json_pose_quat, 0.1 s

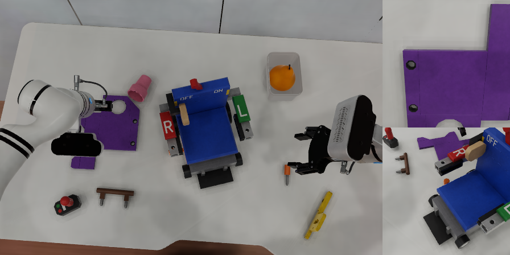R 337 -195 208, 14 47 -87, 96 -29 0, 56. L 479 252 66, 34 -1 -94, 3 100 0, 32. Camera 160 18 920, 30 1 -95, 2 -100 0
{"right": {"position": [0.337, -0.195, 0.208], "rotation": [0.152, -0.775, -0.578, -0.206], "gripper": 0.056}, "left": {"position": [0.479, 0.252, 0.066], "rotation": [0.175, 0.017, 0.984, -0.002], "gripper": 0.032}}

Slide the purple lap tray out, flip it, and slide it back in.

{"right": {"position": [0.336, -0.194, 0.207], "rotation": [0.154, -0.774, -0.579, -0.205], "gripper": 0.058}, "left": {"position": [0.480, 0.251, 0.064], "rotation": [0.175, 0.017, 0.984, -0.003]}}
